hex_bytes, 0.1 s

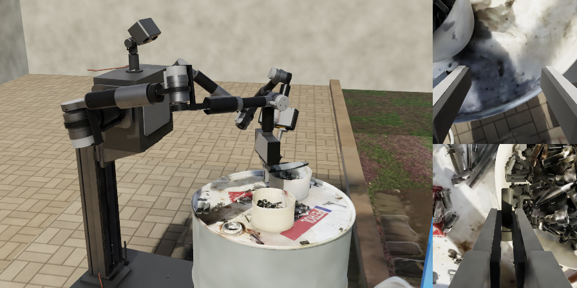R 178 712 1599, 1 100 0, 21 0 -98, 6. L 232 704 1924, -25 87 -43, -87 0 50, 44. Camera 856, 0 34 94, 100 0 0

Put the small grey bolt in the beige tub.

8298A589C8077FC812FFF8008008008008008007B0
